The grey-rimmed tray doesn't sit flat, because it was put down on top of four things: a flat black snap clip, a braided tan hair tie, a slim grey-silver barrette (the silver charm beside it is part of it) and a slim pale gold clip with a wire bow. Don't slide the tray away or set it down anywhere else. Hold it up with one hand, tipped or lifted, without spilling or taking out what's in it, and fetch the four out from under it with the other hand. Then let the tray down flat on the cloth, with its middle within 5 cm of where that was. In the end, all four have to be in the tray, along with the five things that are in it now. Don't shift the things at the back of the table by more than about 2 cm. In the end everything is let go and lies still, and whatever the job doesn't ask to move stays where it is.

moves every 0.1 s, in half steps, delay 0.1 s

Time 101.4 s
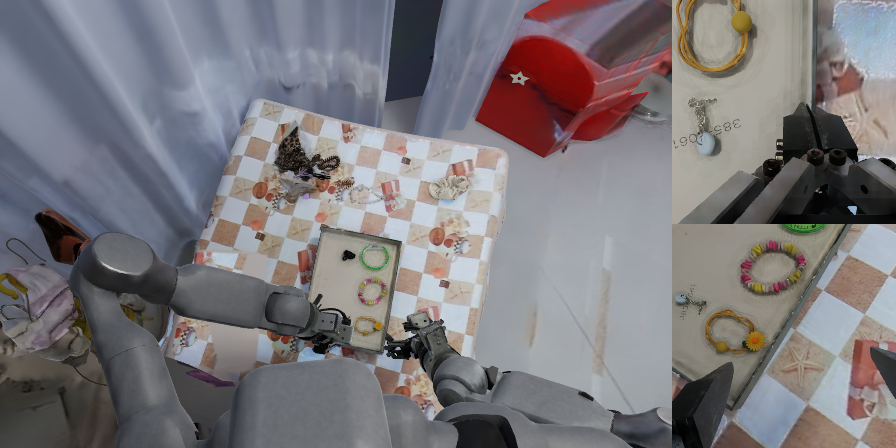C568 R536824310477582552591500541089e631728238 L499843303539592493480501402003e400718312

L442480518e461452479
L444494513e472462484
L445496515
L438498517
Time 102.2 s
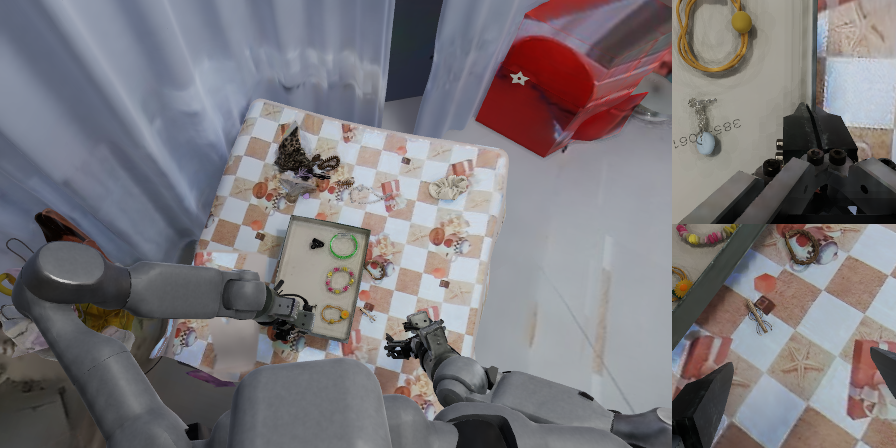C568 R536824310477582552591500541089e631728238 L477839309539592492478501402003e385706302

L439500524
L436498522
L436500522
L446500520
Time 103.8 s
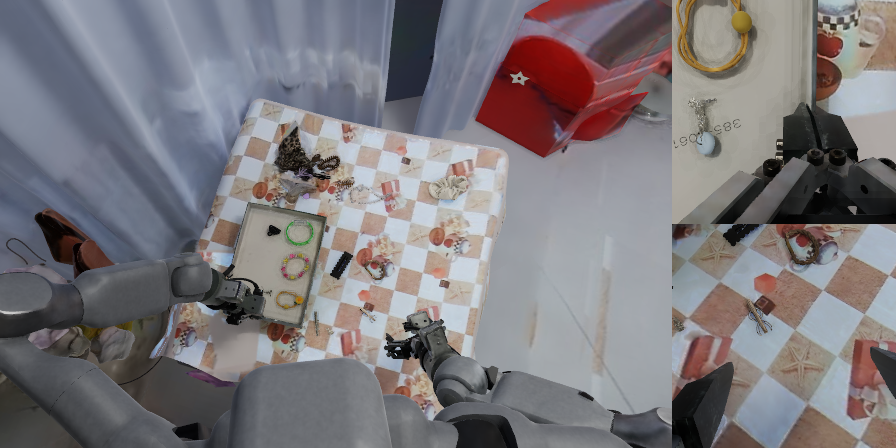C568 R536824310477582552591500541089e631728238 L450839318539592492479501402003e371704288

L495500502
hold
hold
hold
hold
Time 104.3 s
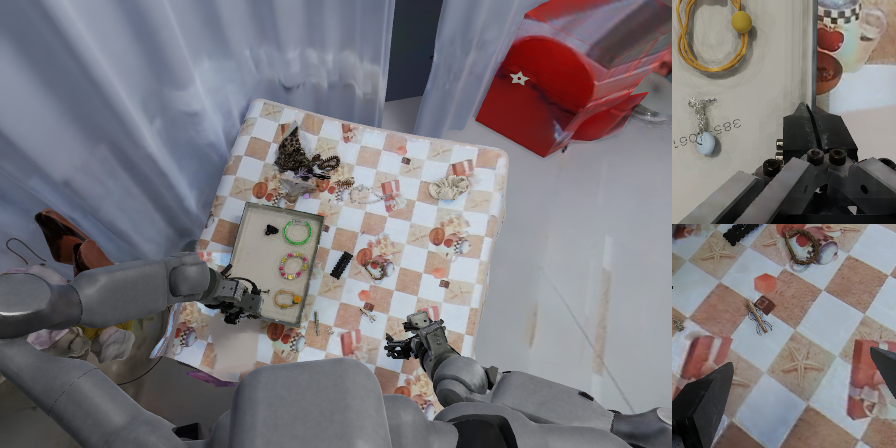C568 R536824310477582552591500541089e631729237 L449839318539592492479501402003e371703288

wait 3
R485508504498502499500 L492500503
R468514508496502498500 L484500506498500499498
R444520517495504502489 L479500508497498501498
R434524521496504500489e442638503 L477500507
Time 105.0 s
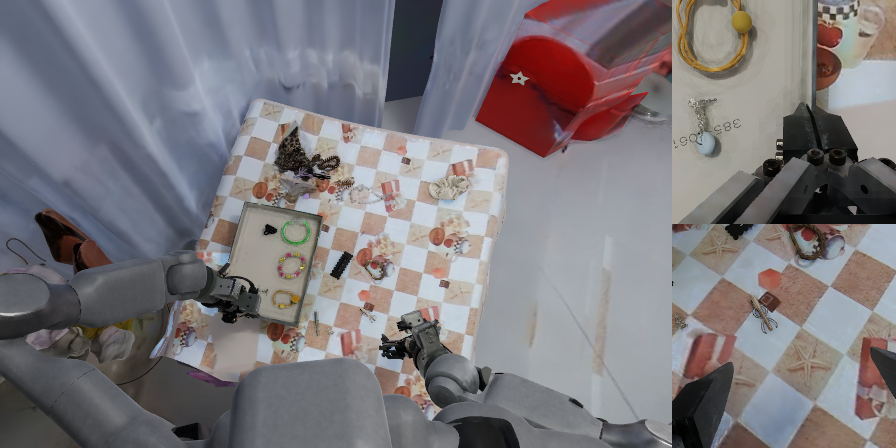C568 R533826310479584550591499541088e627740233 L448839319539591491479500402003e371703287

R439520519497504503491e453600528 L485500504497500501498
R436520518496500500489 L485500504
R436526518495500498491 L486500507
R428526519495502502494e448572565 L484500506
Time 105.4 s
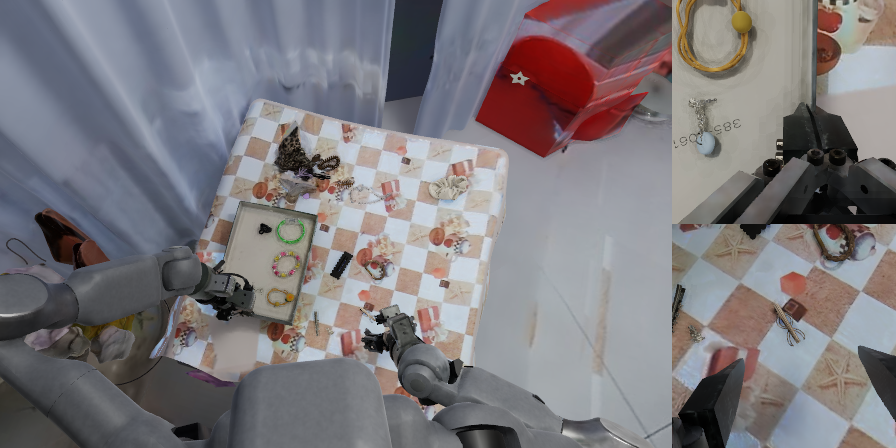C568 R521831313481586547592499539073e617762236 L445839319539591490479498402003e370703287

R433526519496502500490 L489502504
R432528521495500498491 L496502500
R432526516494500499494e443552567
R434526521496500498490
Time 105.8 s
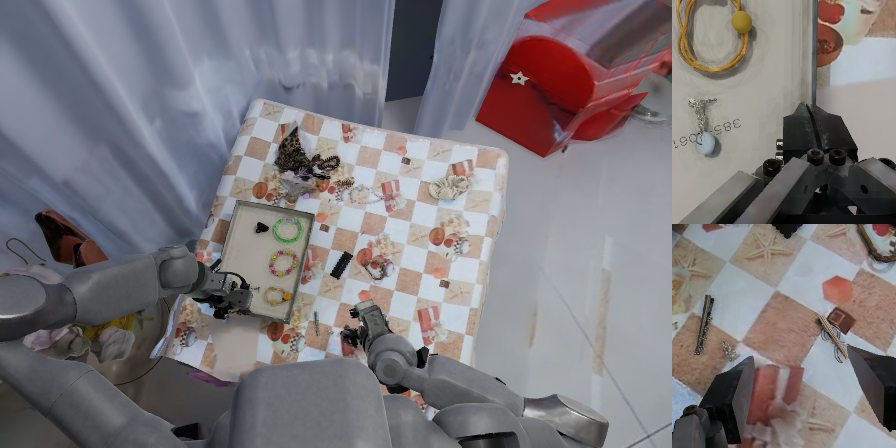C568 R509837316483589543593500537062e605776248 L443839320539592490479498402003e370702286

R431528518495502498491
R433528514495502498493e437538555
R441524516496500498490e448522558
R452520516496500498492
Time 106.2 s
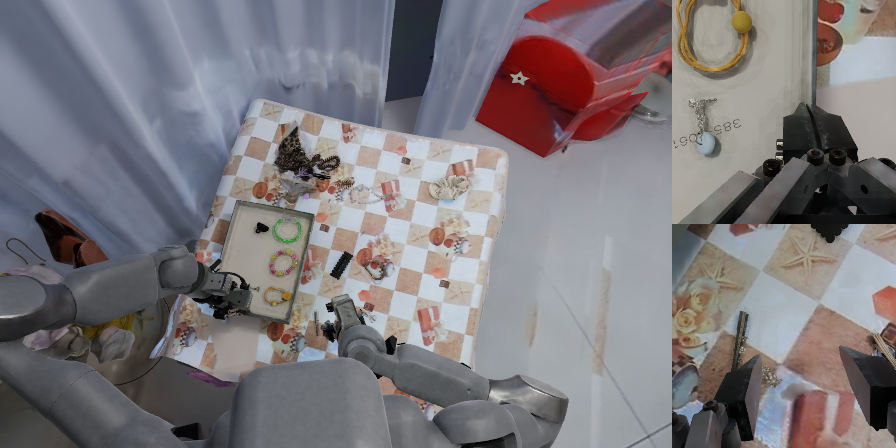C568 R496842319485590540594500535052e593784258 L443839320539592490479498402003e370702286

R459516513496500498495
R466514509e476502546
R473512506498500499500e486490553
R488506508
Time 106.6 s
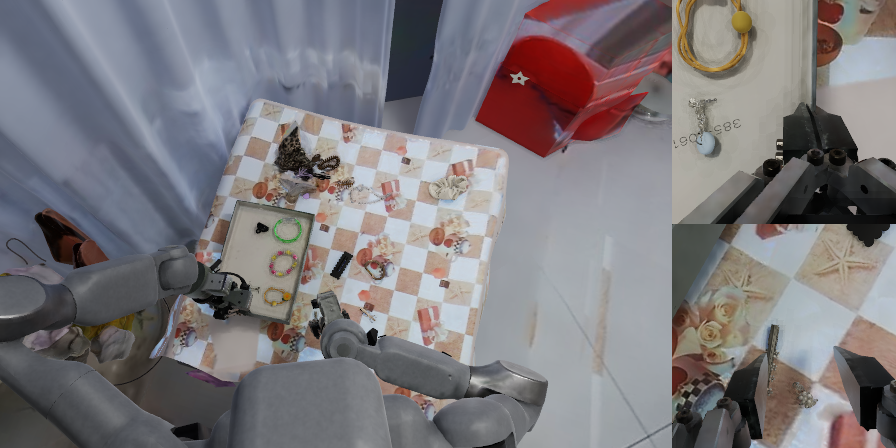C568 R489845321485591538594501535046e586786265 L443839320539592490479498402003e370703286

R489506506
R486506503498502499500e495486541
R486506503e496480553
R491502511
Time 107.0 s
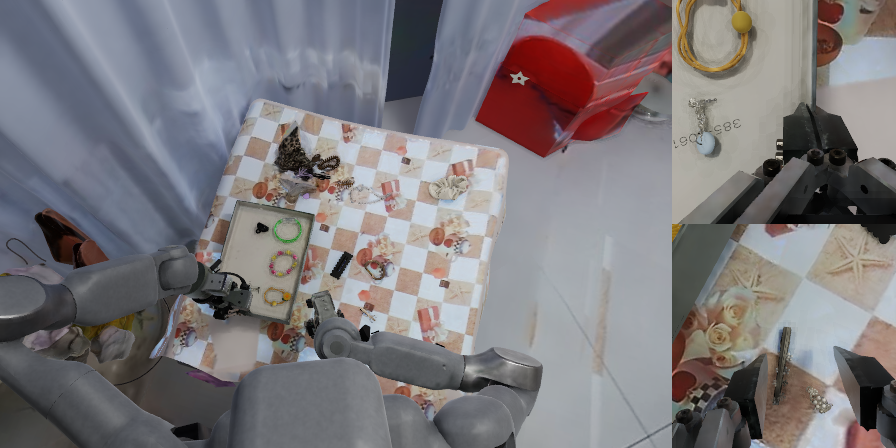C568 R486847321486592537594501534046e585784272 L443839320539592490479498402003e370703286

R492506508
R488506503e494484539
R487506501e495476550
R497502507
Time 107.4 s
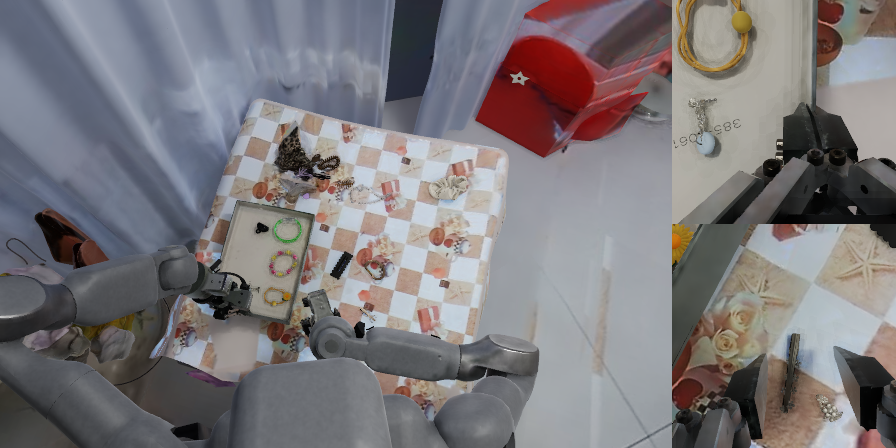C568 R484847322486592537594501534046e584782278 L443839320539592490479498402003e370703286

R500502504
hold
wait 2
R500506500
R500510500
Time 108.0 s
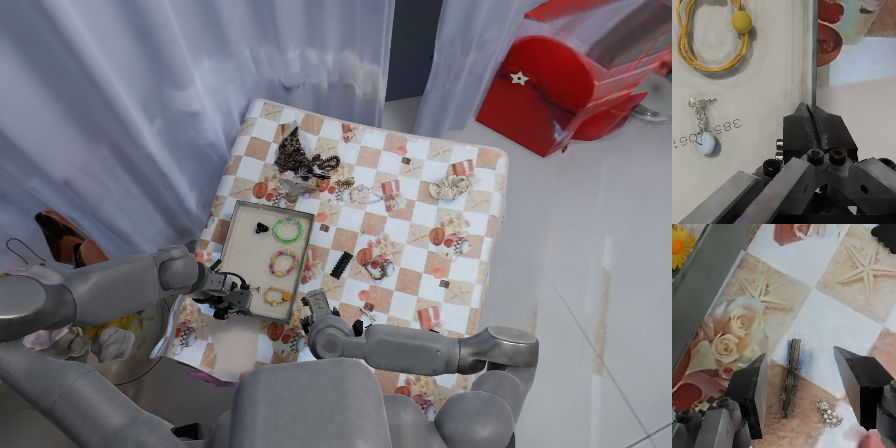C568 R484848323486592537594500534046e584780282 L443839320539592490479498402003e370703286

R501514503e501484527
R502514501e502478531
R504512506
R501514503
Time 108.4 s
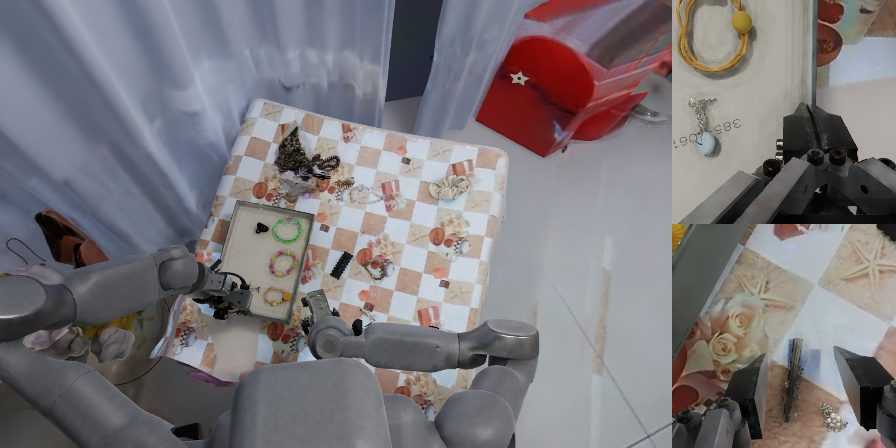C568 R484850323486592537594500534046e585778285 L443839320539592490479498402003e370703286

R502510501
R500510500e498486519
R500512500e499484523
R504510506
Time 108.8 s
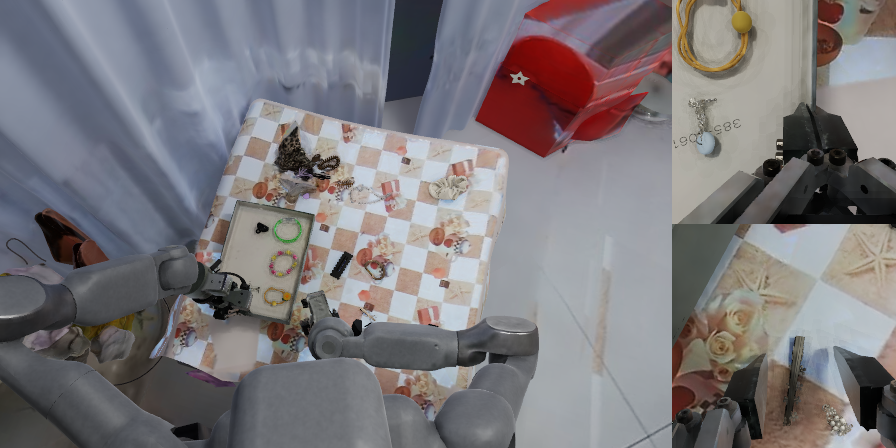C568 R484852323486592537594500534046e585777287 L443839320539592490479498402003e370703286

R503512503
R502514501
R502510501
R501510498
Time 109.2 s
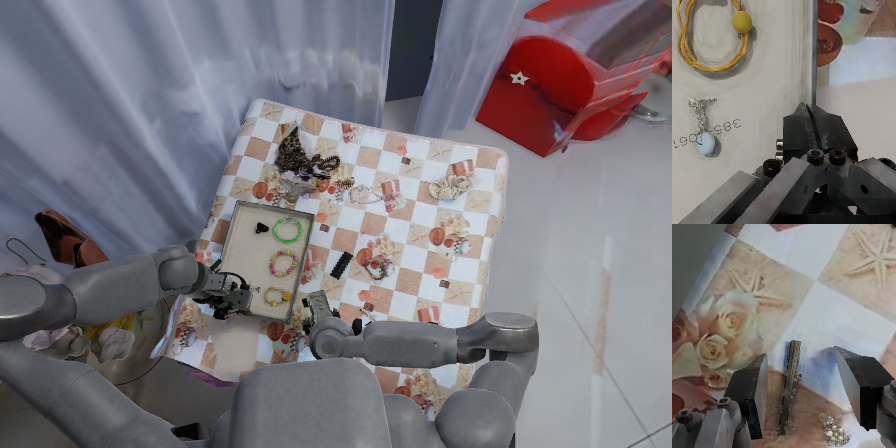C568 R484854324486592538594500534046e585775289 L443839320539592490479498402003e370703286

R499512497e498494510
R500500500
R500500500500500500500
hold
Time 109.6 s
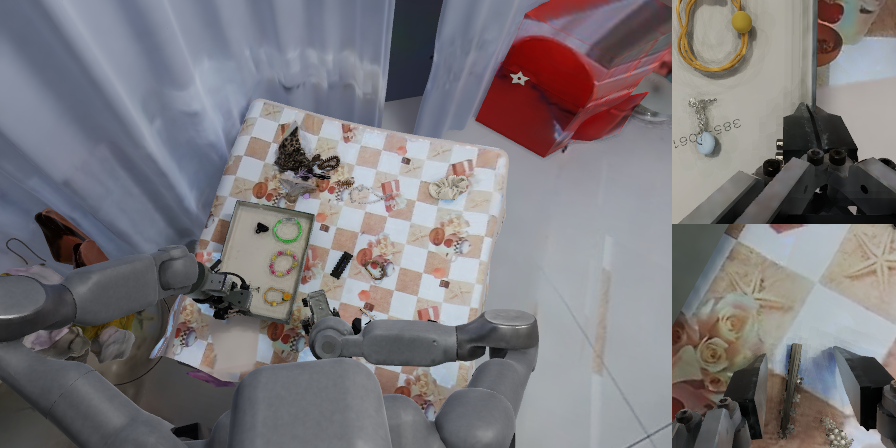C568 R484854324486592538594500534046e585774290 L443839320539592490479498402003e370703286

hold
R501502498500500500460
R501502498500500500460
R501502498500500500465
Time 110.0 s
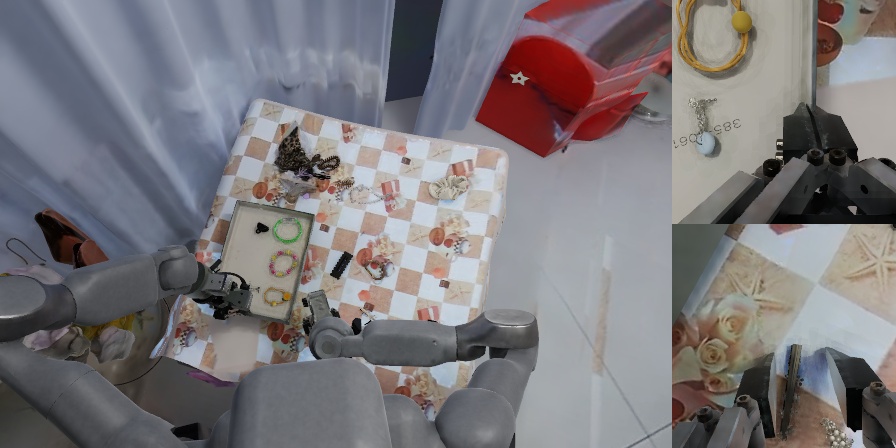C568 R484854324486591538594500534025e585774290 L443839320539592490479498402003e370703286

R501502498500500500485
R500500500500500500486
R500500500500500500486
hold
R500482500
R497464501
R485432513502496501490
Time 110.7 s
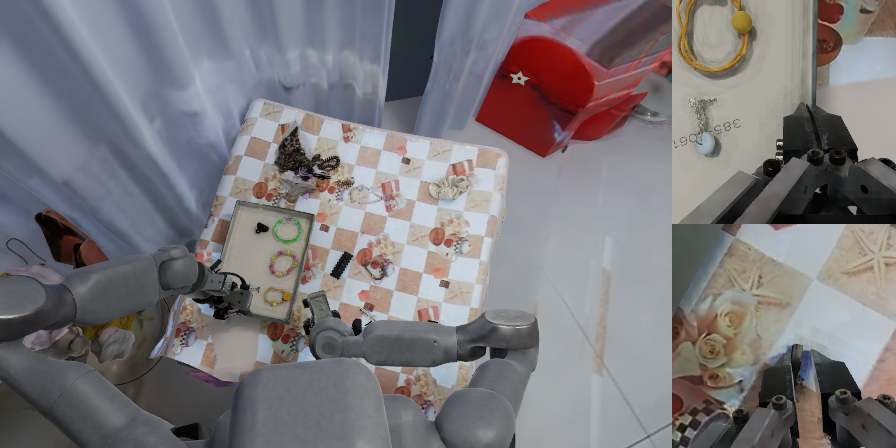C568 R484853323487592538594500534015e585774290 L443839320539592490479498402003e370703286

R474412524502492501490
R464400532503490503490
R459400534503490503490
R466420529503492503490e480456557
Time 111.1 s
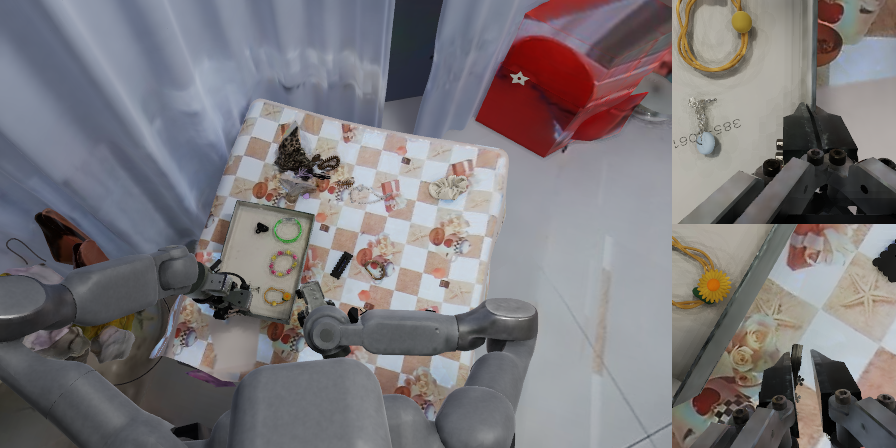C568 R481839326485592536592500539015e583771296 L443839320539592490479498402003e370703286

R472438525505494504490e484450556
R488464517504496500490
R494484508
R493494501
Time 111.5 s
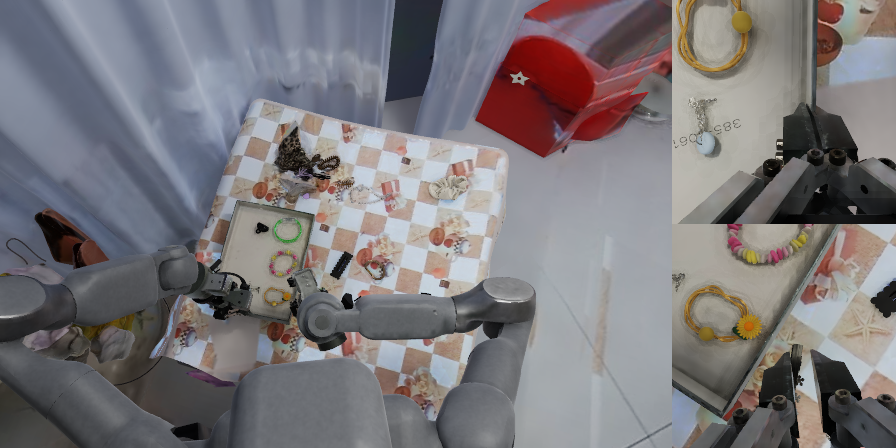C568 R477829329483592537591500541015e581764303 L443839320539592490479498402003e370703286

R495496502
R497496503
R497496501
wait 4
R484500511500498500490
R471500522500496500490
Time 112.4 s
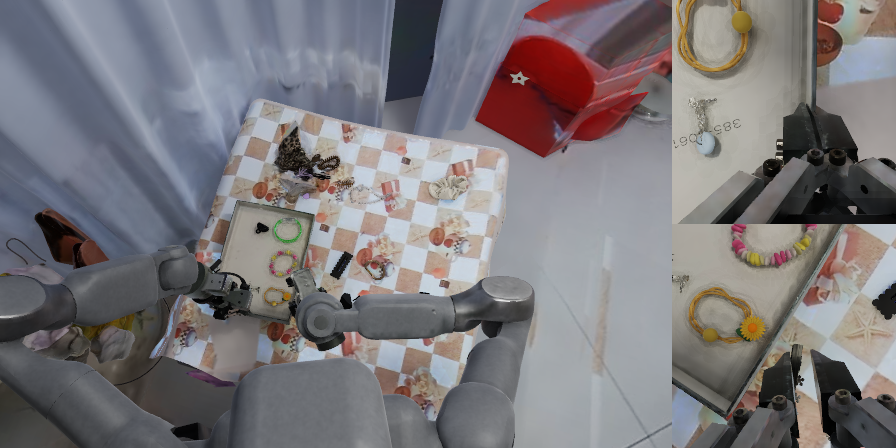C568 R476829330483591537591500542015e579764304 L443839320539592490479498402003e370703286

R453498538500494500490e461468544
R444496548500494500490e453458554
R452494549503494499490
R452500545501494498490
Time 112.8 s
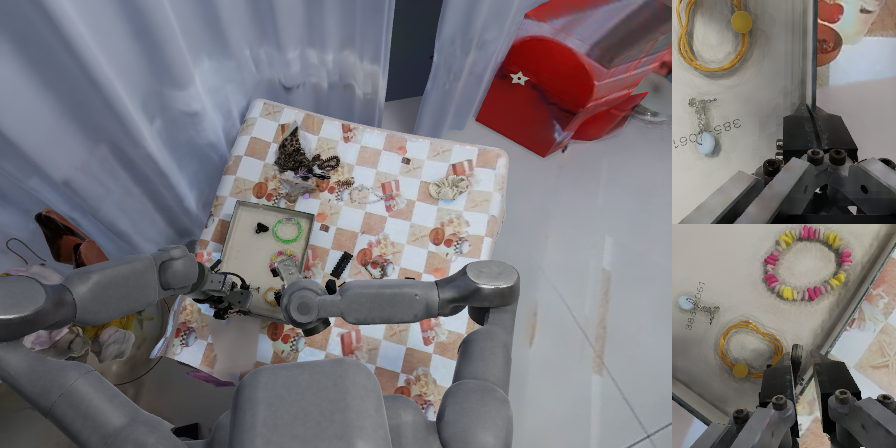C568 R467828336481592535589501546015e572759311 L443839320539592490479498402003e370703286

R448502545500494500490e448462539
R444498548500494500490e447452542
R450496555503494497490
R445498550501494498490
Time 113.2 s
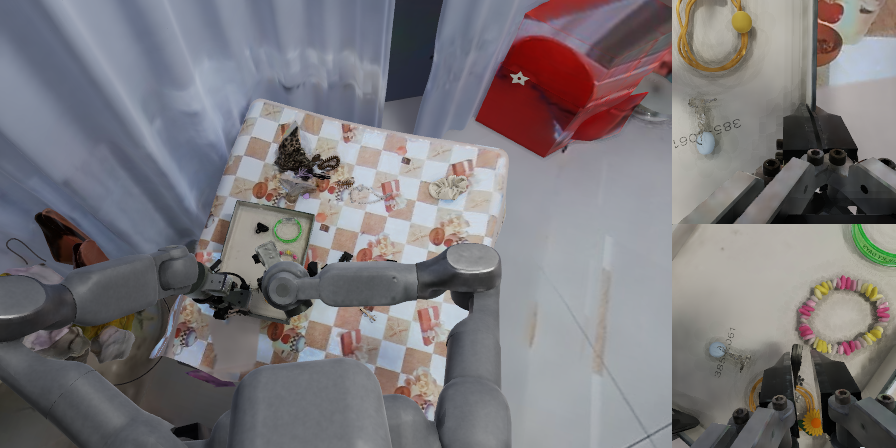C568 R456828344480592534587501550015e562753318 L443839320539592490479498402003e370703286

R445500546501494498490e442460527
R447504547500494500490e444456528
R455504548503494499490
R465508539
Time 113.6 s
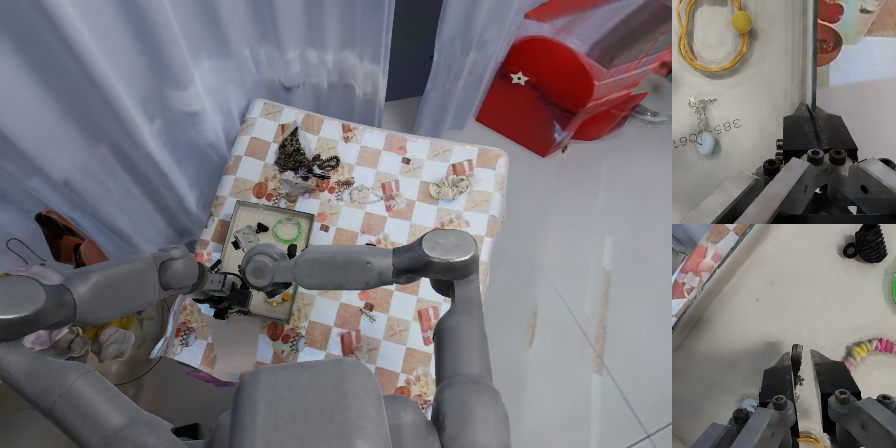C568 R444828352478592533584501554015e552747322 L443839320539592490479498402003e370703286

R476506525501498498490
R488516512e478474510
R496526509e484472511
R502526510
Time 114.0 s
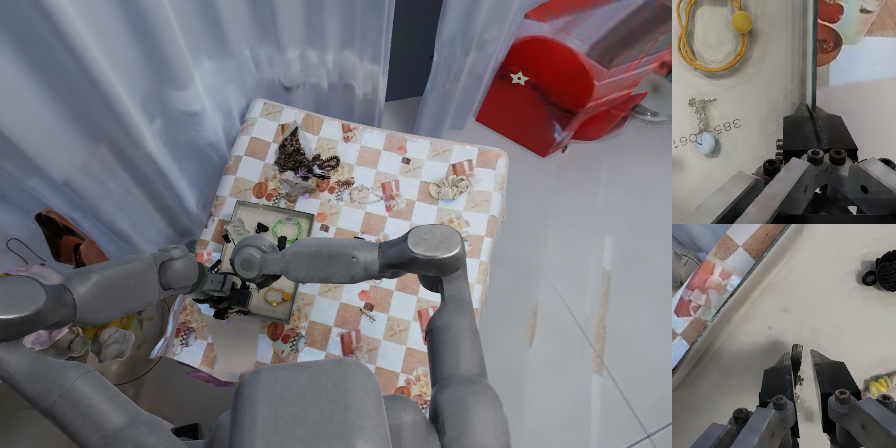C568 R440831356478592532583501555015e546744324 L443839320539592490479498402003e370703286

R501522507
R498516504
R500514500e494488504
R501514498e493484506
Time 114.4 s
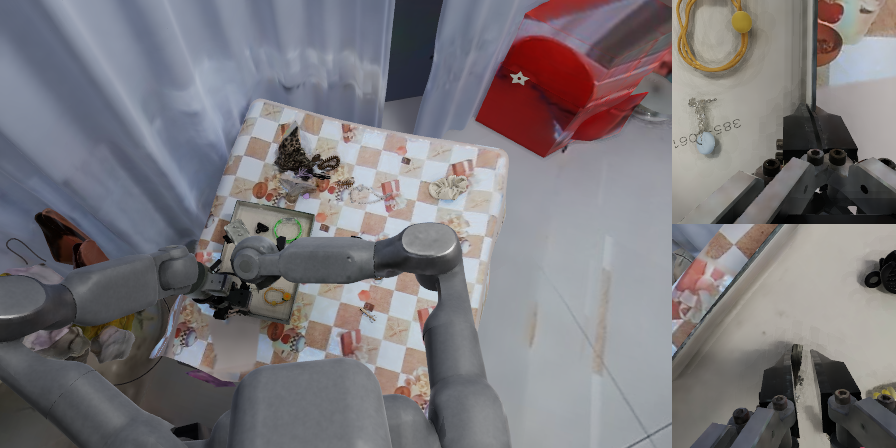C568 R439834357478592533583500556015e544743324 L443839320539592490479498402003e370703286

R503512503
R501514503
R501514503500498500490
R500510500500498500514
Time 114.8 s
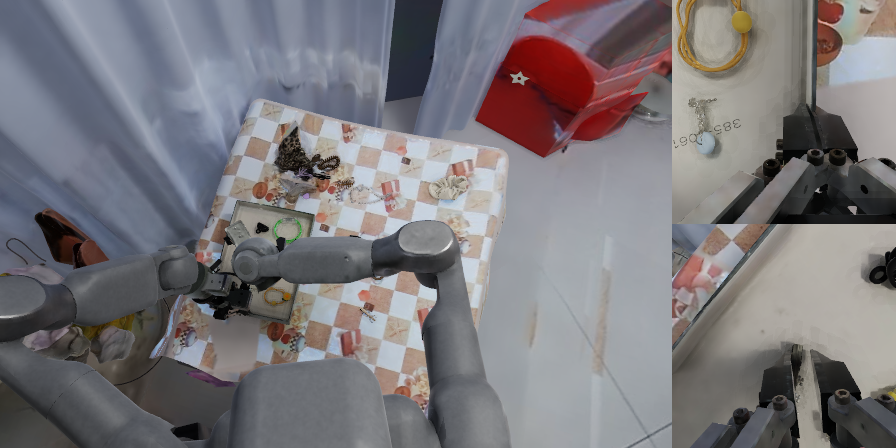C568 R439836357478592533583500556015e543741325 L443839320539592490479498402003e370703286

R503506499498500499511
R503504499498500499509
hold
hold
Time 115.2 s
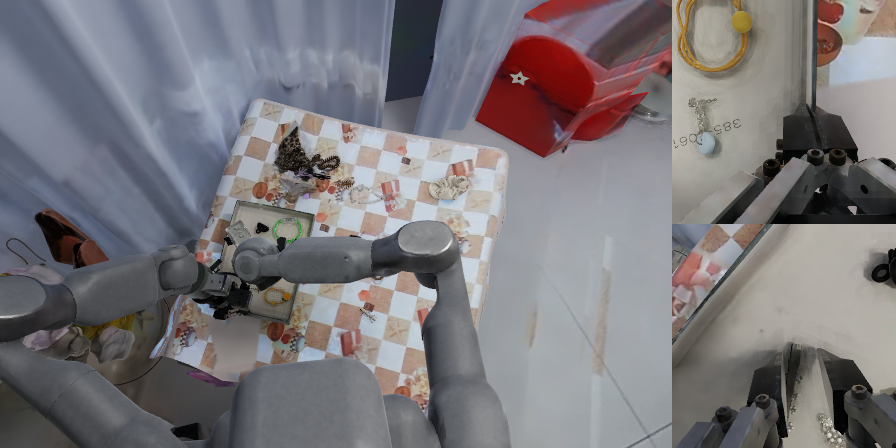C568 R440837357478592532583500556025e543741325 L443839320539592490479498402003e370703286

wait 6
R502478501500504500500
R504458500500506500500
R523446503500518500500
R543448506500528500500
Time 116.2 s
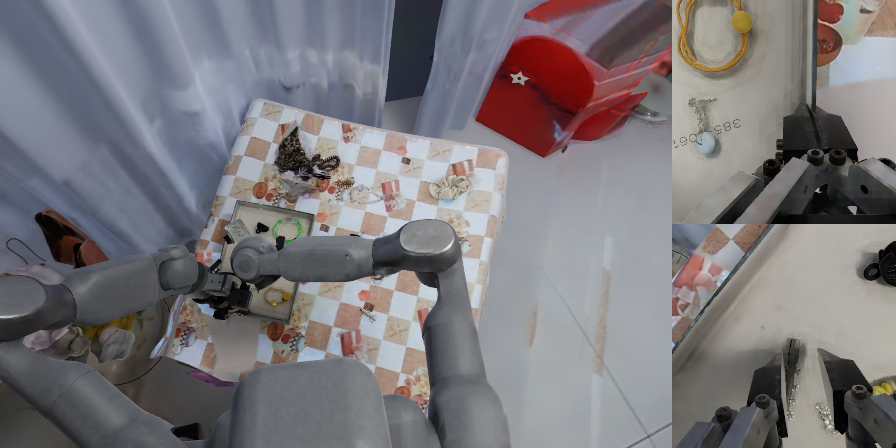C568 R441833357480593532585500552025e544740325 L443839320539592490479498402003e370703286

R559468504497532501506
R569486502497534501506
R552498501497524501505
R550502496497522501505
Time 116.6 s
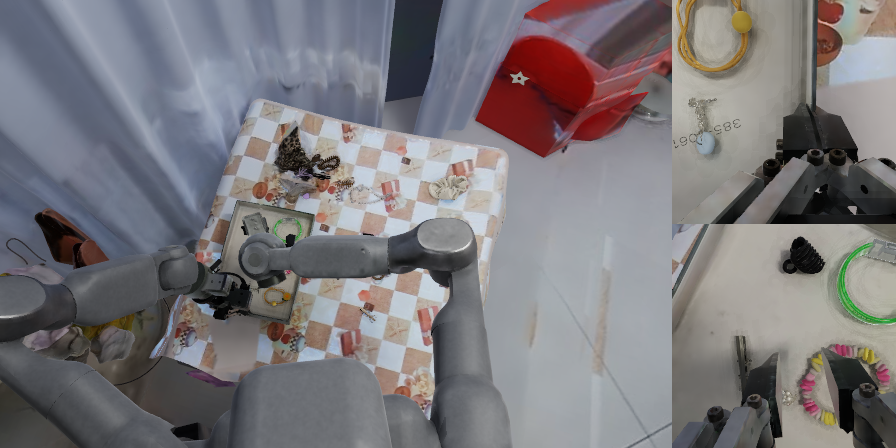C568 R453827358488593535595500532030e551740325 L443839320539592490479498402003e370703286

R564500498498530499500
R553502499496524498500
R551500498496524500505
R564498499497530501500e535484500
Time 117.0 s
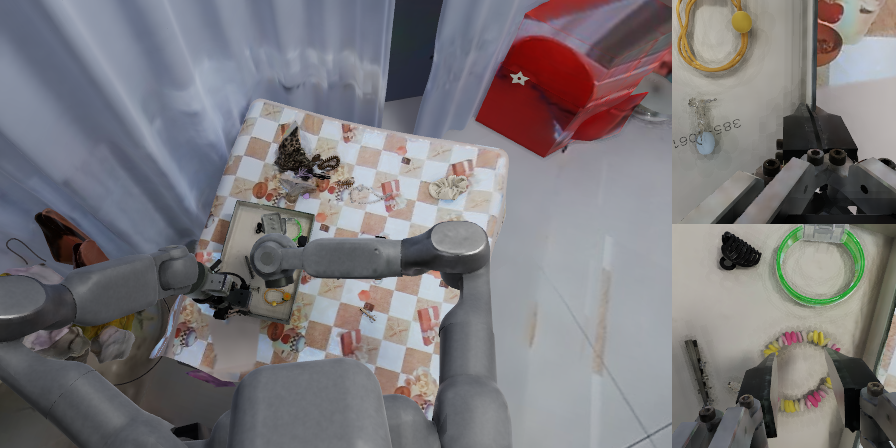C568 R463828358494594535599501515034e557741324 L443839320539592490479498402003e370703286

R553502499498522499500e529474504
R556498502499522497500
R569498502498530499500
R556498501498524499500
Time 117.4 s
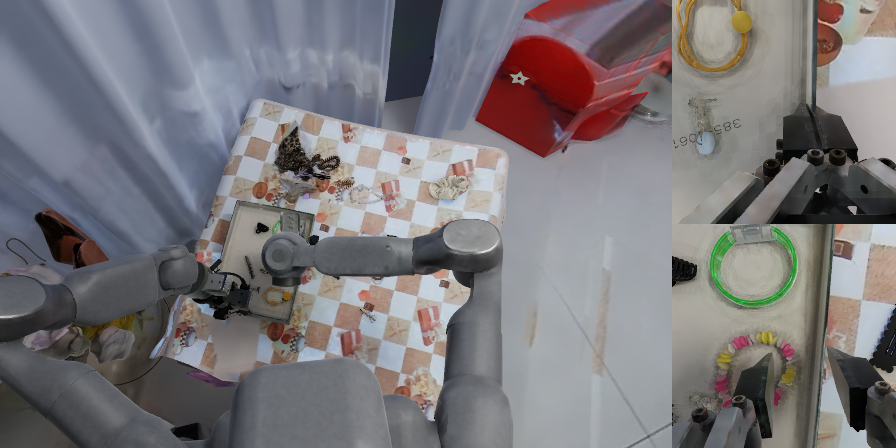C568 R474828358501594534600501496038e562738324 L443839320539592490479498402003e370703286

R554502497496524500507e525474502
R563502497496532500507e530470502
R557498510501522498505
R549516502499522497505
